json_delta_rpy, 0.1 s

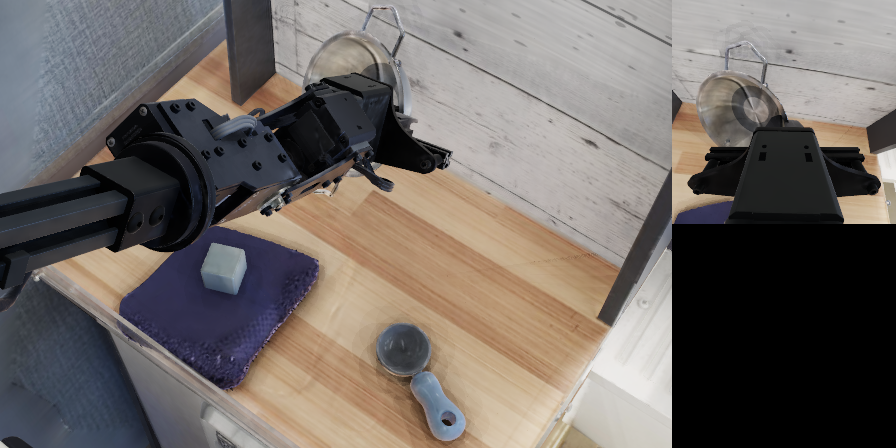R 357 18 120, 80 0 -60, 10 -99 12, 5. Camera 35 -177 576, 44 33 -83, 60 -80 0

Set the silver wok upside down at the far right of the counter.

{"arm": {"position": {"x": 1.4, "y": -7.7, "z": 1.3}, "rotation": {"roll": -7.0, "pitch": -2.5, "yaw": 1.1}, "grip": 0.00}}
